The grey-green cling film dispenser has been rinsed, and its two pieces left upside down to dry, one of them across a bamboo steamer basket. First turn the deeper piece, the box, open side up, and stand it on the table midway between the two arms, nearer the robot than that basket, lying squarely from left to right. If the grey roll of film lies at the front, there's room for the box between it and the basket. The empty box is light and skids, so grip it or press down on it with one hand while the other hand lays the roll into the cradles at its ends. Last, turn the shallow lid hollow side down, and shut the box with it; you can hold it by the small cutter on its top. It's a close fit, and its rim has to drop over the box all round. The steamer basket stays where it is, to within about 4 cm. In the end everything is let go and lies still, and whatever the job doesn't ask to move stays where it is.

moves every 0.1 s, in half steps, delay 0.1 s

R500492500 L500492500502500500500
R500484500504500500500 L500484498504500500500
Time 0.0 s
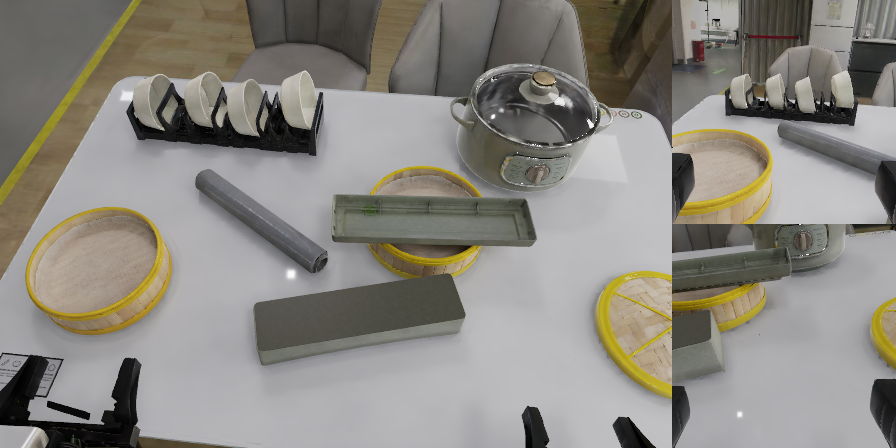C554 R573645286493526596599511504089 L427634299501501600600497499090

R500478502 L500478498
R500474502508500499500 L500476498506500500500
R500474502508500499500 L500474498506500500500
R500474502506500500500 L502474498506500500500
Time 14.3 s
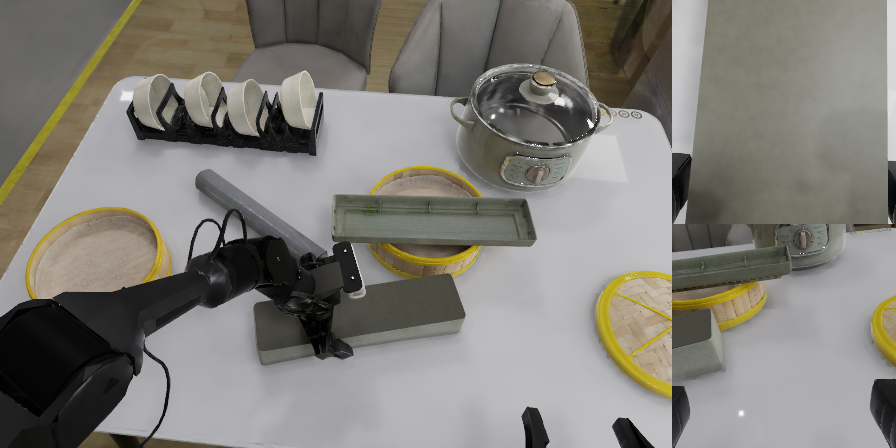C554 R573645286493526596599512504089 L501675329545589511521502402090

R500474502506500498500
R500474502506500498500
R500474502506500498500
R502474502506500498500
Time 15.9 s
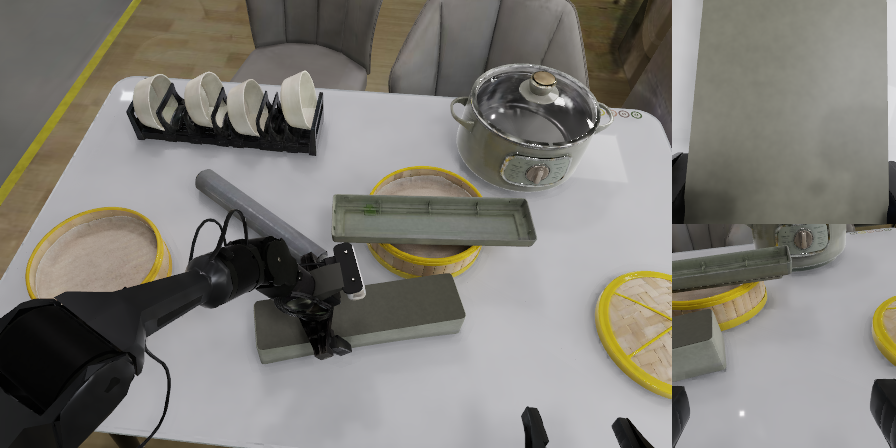C554 R573645286493526596599513504089 L501675329544589511520503402078

R500474502506500498500
R500474502508500497500
R500474502508500495500
R500474502506500498500
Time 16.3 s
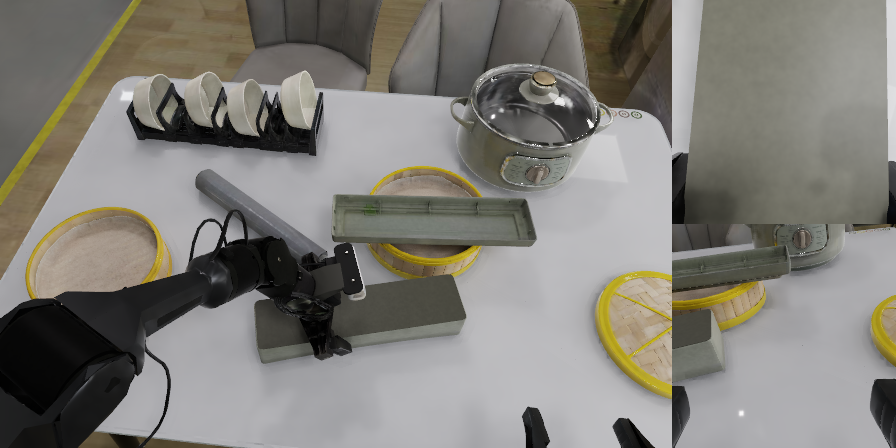C554 R573645286493526596599512504089 L501675329545589511519503402078

R500474502506500498500
R500474502506500498500
R500474502506500498500
R500474502506500500500
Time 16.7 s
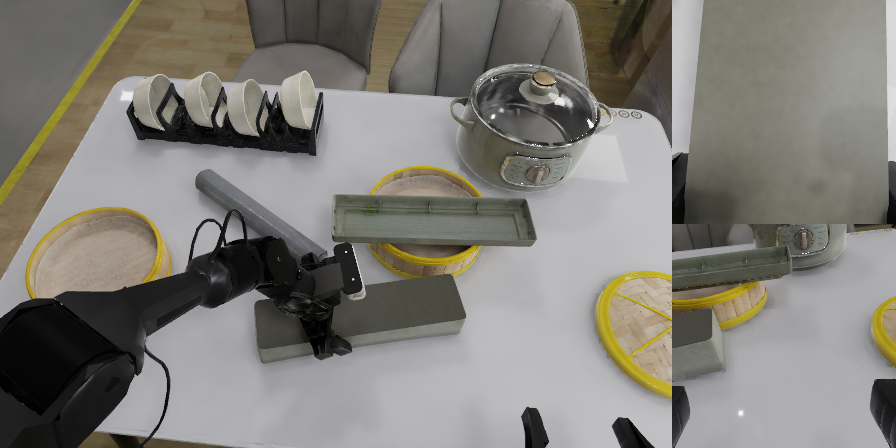C554 R573645286493526596599512504089 L501675329545589511519503402078

R500474502506500500500
R502474502506500500500
R500474502506500500500 L500496498
R502474502506500498500 L500490498
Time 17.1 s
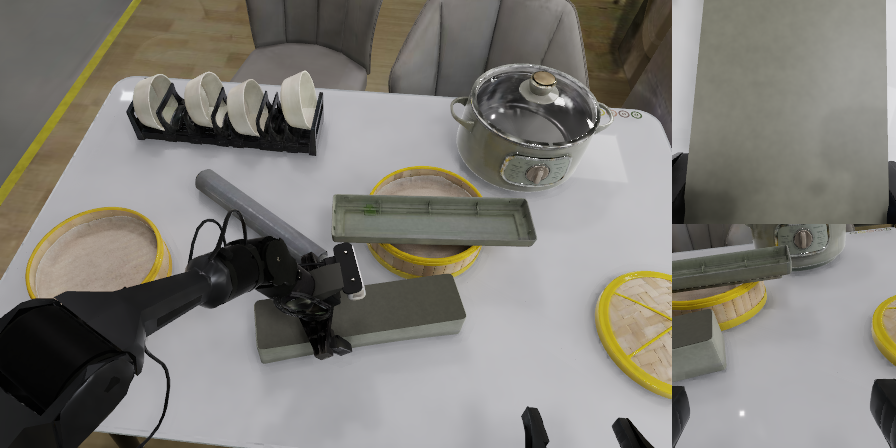C554 R573645286493526596599513504089 L501675329545589512519503402078

R500474502508500497500 L500472498
R500474502508500497500 L500452498
R496466502506498496500 L510428493496496496490
R492458505506494494500 L520406493495492490490
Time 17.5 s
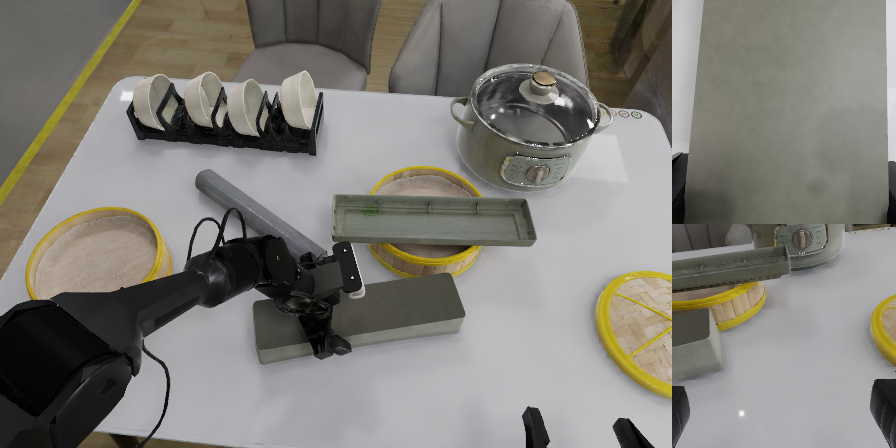C554 R573645286493526596599512504089 L501672328545589510521501402078

R480426507507486485500 L537394481491484481490
R469396510507478480500 L550390473486480475490
R455370513506470474500 L554392464480474471490
R445360518506464470500 L556392464476472468490
